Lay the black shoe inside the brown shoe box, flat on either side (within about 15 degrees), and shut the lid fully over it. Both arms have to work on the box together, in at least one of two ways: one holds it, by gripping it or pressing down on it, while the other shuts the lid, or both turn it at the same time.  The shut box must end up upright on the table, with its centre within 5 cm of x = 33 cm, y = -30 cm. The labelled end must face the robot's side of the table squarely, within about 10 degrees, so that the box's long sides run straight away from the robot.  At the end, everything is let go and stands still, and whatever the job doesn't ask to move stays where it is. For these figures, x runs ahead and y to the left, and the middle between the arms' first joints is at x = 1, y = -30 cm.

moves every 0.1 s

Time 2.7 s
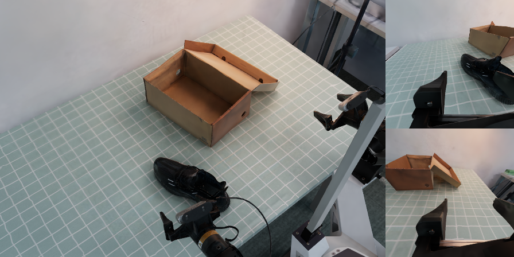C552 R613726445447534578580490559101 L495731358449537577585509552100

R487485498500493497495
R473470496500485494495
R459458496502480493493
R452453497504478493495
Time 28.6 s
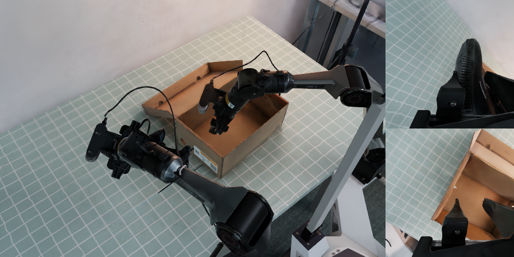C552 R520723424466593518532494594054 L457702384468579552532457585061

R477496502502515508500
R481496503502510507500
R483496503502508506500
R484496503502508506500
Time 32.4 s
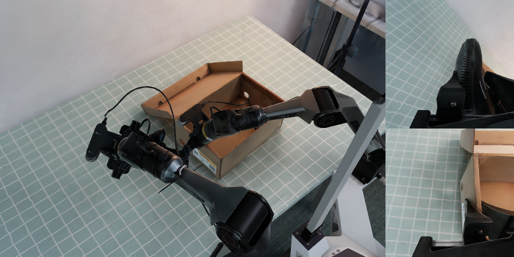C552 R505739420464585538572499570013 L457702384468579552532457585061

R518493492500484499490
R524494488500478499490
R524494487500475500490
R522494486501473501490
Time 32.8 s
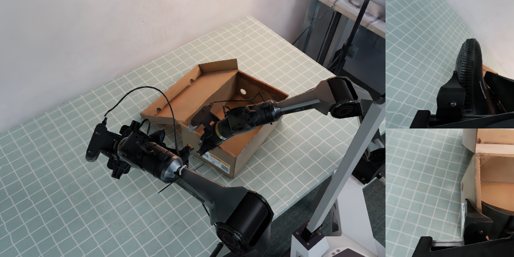C552 R513739417459587529556499583013 L457702384468579552532457585061

R521494485501472502490
R521493483501472502490
R521493483501472502490
R521493483501473502490
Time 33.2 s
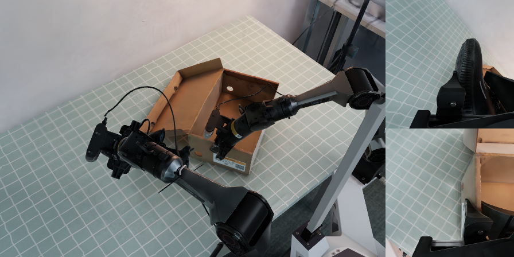C552 R521739412453587515530500595013 L457702384468579552532457585061

R520493483500472503490
R519492483500473503490
R518492483500474503490
R518493483501475503490
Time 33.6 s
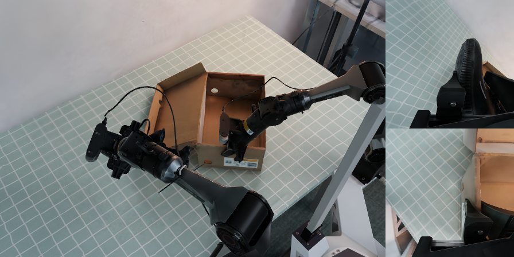C552 R529738408451587500503502600013 L457702384468579552532457585061

R518494483501475503490
R519494484501475504490
R519493484500475504490
R520493484500474504490
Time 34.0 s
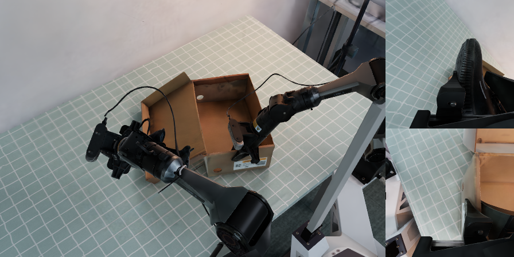C552 R536738403452587486476502597013 L457702384468579552532457585061

R521493483500473503490
R524494483500472502490
R525494482500472502490
R525495482500473503490
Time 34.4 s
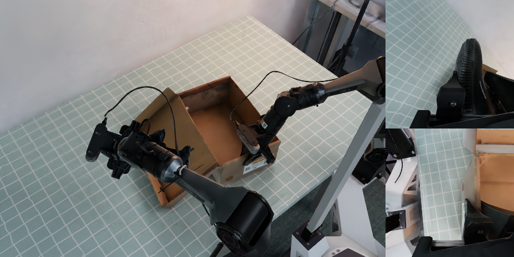C552 R543738399458586472450503586013 L457702384468579552532457585061

R525497482500473503490
R517497487500481502490
R509495492500489502490
R503494496500495502532
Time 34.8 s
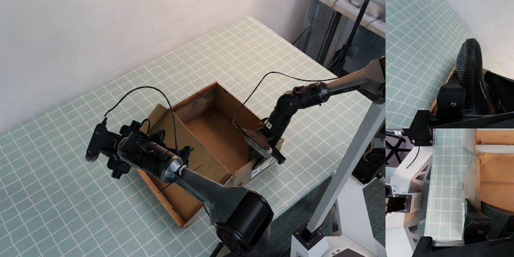C552 R548738396463586465435502576017 L457702384468579552532457585061

R501494497499498502532
R501495497499499502524
R501497497499500501505
R502499498
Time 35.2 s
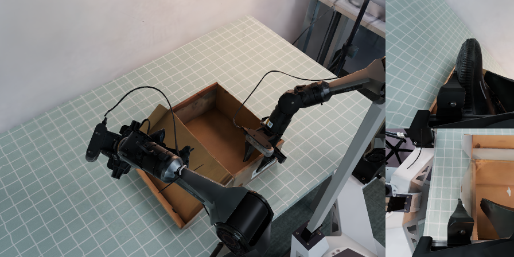C552 R548737395461585465433501575044 L457702384468579552532457585061

R502501499
R502501499
R502486502500502504500
R503471505500505509500
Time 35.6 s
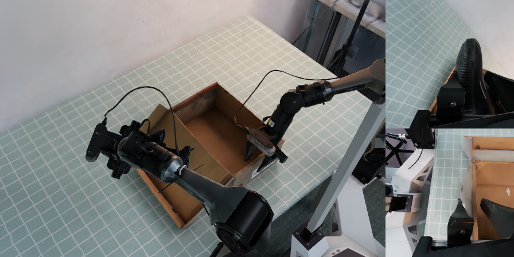C552 R548734395459584465434499575044 L457702384468579552532457585061

R504461507501507512500
R504466518501514509500
R504473528500520505500
R504486537500524500500
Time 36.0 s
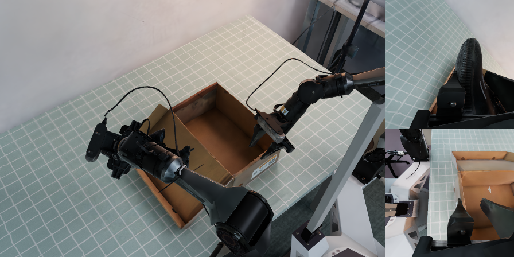C552 R550723400447580471446494584044 L457702384468579552532457585061

R504495540500525496500
R504499541500525495505
R504500540499526495505
R504499540499525495500
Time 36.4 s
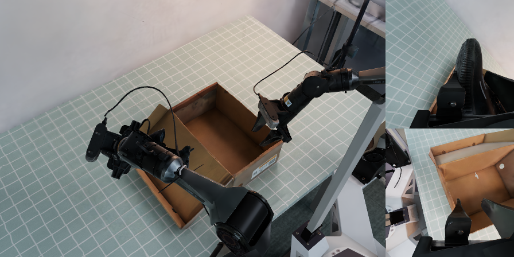C552 R553723412446583486471498596049 L457702384468579552532457585061

R504498540499525496500
R503496540500525497500
R503495539500525497500
R502495536500523498500 L511500511500504499490
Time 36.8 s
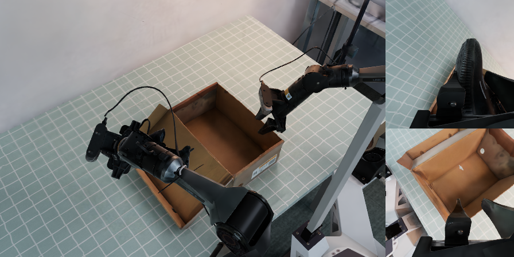C552 R555723424448585499499500600049 L457702384469579552532457584061

R502495532500520498500 L522500521500508499490
R502496529500518498500 L529500529500511499490
R502497528501517498505 L533500532500511499490
R501498528501518499505 L533501532499511499490
